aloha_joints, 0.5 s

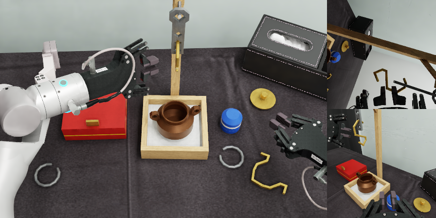R joints 75 74 -113 -100 75 -29 9, 498 -198 190, 73 67 -14, 68 -73 0, 13. L joints -31 10 6 -84 -143 37 52, 569 35 265, 52 -84 -18, 34 0 94, 13. Camera 89 13 838, 56 0 -83, 1 -100 0
[-0.541, 0.178, 0.099, -1.463, -2.502, 0.639, 0.912, 0.18, 1.310, 1.296, -1.966, -1.741, 1.314, -0.510, 0.162, 0.17]

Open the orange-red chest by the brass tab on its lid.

[-0.526, 0.163, 0.055, -1.483, -2.506, 0.656, 0.955, 0.17, 1.310, 1.296, -1.966, -1.741, 1.314, -0.510, 0.162, 0.18]
